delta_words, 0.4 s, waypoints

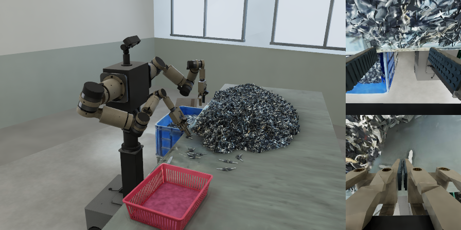R 98 788 1815, 52 85 -2, -45 25 -86, 2. L 223 733 2244, 2 100 -3, -36 -2 -93, 76. Camera 820, 0 34 94, 100 0 0

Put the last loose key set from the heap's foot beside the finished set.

R up 3 tipaway 0 close 2
